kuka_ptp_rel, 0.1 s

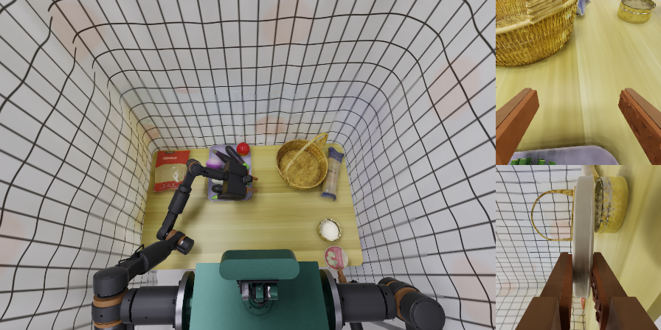R joints 27 -97 -68 -109 -24 -62 121, 84 -339 74, 99 15 -3, -3 -1 -100, 9. L joints -126 -103 116 -87 131 -84 -124, 442 -9 106, -5 -84 -54, -100 6 1, 49. Camera 68 19 1155, 41 0 -91, -1 -100 -1

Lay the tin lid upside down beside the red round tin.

R: GRIP(4.0)
L: PTP_REL {A1 -0.02, A2 0.16, A3 -0.08, A4 -0.09, A5 0.11, A6 0.04, A7 -0.04}
L: GRIP(48.6)
